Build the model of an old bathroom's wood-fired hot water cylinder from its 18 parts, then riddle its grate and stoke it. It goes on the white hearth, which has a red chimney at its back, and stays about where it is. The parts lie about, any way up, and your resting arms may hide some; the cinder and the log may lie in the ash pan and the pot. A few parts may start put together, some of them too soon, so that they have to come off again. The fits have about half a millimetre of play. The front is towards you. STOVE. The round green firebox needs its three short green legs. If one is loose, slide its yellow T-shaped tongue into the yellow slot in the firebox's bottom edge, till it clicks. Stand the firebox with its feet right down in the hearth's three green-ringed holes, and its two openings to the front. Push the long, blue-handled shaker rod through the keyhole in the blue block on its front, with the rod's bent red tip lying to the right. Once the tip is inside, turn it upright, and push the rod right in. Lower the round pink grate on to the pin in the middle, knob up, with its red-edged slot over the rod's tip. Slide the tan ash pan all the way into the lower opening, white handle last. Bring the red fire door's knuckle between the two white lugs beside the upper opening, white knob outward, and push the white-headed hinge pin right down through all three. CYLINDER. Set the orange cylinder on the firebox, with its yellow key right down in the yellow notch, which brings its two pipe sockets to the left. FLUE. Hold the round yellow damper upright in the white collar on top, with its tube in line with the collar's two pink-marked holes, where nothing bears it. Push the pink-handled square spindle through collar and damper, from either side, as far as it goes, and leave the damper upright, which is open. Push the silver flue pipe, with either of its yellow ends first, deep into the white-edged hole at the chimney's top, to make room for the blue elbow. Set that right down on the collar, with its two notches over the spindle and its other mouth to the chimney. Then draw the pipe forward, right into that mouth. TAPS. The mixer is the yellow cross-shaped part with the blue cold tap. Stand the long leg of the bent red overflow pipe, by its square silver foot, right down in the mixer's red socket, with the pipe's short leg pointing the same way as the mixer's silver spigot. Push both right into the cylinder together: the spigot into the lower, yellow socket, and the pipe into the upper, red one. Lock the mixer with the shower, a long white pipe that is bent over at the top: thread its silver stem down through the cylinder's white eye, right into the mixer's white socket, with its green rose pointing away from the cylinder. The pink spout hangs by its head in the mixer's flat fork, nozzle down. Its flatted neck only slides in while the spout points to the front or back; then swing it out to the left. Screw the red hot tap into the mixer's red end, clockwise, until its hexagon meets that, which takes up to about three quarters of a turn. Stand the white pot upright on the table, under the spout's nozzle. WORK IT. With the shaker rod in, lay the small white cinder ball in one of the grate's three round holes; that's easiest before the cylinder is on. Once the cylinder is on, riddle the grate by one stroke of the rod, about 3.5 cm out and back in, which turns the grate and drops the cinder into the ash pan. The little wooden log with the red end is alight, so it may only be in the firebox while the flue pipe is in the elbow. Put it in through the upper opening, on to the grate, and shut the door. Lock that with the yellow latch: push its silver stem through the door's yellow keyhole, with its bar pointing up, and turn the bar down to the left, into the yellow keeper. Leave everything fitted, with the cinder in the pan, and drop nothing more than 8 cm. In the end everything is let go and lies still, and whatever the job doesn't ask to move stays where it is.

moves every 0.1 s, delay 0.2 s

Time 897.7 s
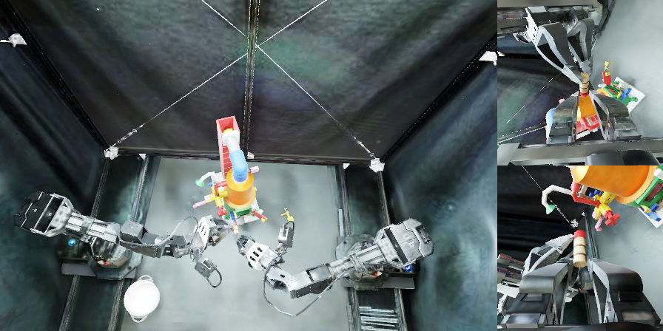C564 R500726305438543566456411516015 L499727312585541534470590468025

hold
hold
hold
L493498497
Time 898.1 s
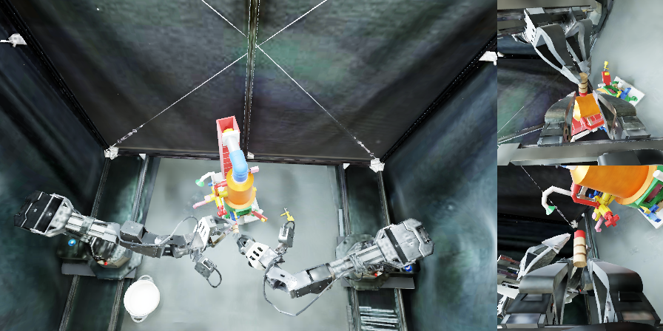C564 R500726305438543566456412516015 L498728312584542534469589468032

L488496495
L489497494
L489501493
L489502494
L489504494
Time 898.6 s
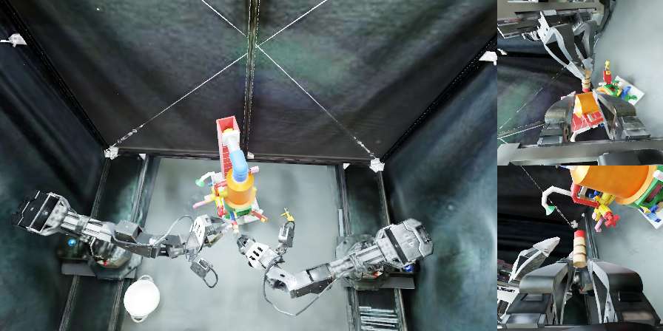C564 R500726305438543566456412516015 L496725311585540534471590467032

L491505494
L491505494
L491505495501501503500
L493505495
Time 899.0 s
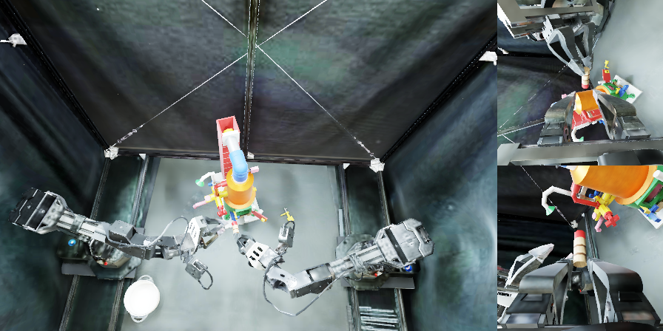C564 R500726305438543566456412516015 L493723310585540534471590467032

L497505497
L500504498500500501500
L500505498
L500504498
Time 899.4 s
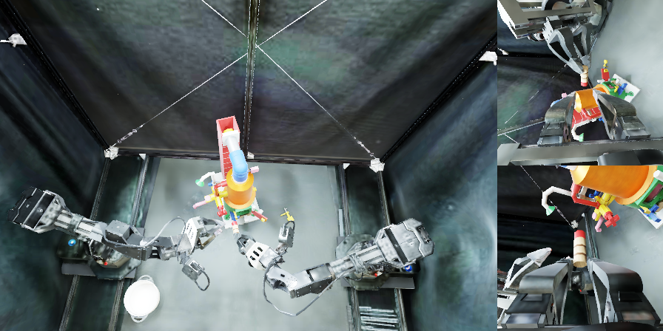C564 R500726305438543566456411516015 L491723309584541534470589467032

L500504498
L500505498
L500504498
L500505498
L500505498
L500504498
L500505498
L500504498
L500504498
L500505498
L500505498
L500504498
L500505498
L500504498
L500505498
L500504499
L500505499
R510507508503500496500 L492517504501497500500
R520516517505501492500 L485528509500494499500
R528521523506502489500 L480534514501492500500
R529525524507502488500 L480536514502491501500
R528525522507501489500 L481538514502491501500
